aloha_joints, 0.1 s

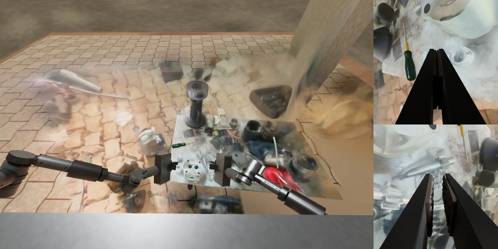R joints 109 -92 -124 -77 3 37 -33, 513 -143 106, 63 28 -72, 77 -9 63, 9. L joints 49 84 0 -72 28 32 -42, 517 77 99, 56 -47 -68, -75 4 -66, 0. Torso joints 15. Base. Camera 85 2 919, 67 1 -74, 1 -100 0
[0.860, 1.461, -0.002, -1.249, 0.497, 0.565, -0.738, 0.00, 1.902, -1.606, -2.160, -1.350, 0.048, 0.652, -0.569, 0.11, 0.015, 0.000, 0.000, 0.000]

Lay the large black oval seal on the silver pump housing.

[0.851, 1.427, -0.001, -1.299, 0.454, 0.561, -0.718, 0.00, 1.902, -1.595, -2.141, -1.387, 0.089, 0.727, -0.579, 0.19, 0.015, 0.000, 0.000, 0.000]
